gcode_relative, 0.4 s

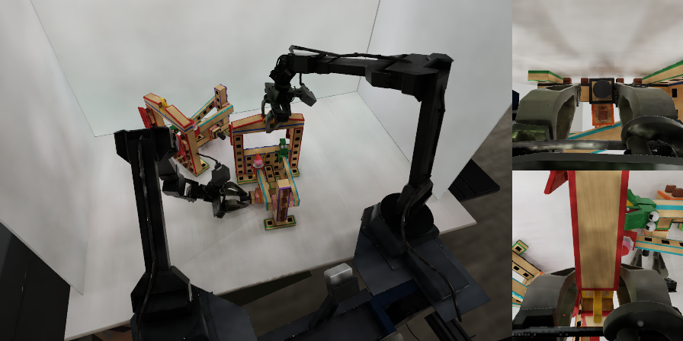R 415 -103 217, 6 25 -97, -98 21 0, 31. L 306 23 34, -20 -85 -49, 97 -23 -1, 36. Camera -220 190 828, 60 -24 -76, -38 -92 -1

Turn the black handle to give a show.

T1 G91 G1 X0.0 Y0.0 Z0.0 A0.0 B0.0 C0.0 S0.0
T2 G91 G1 X-0.5 Y-0.3 Z0.3 A0.0 B0.0 C0.0 S31.1
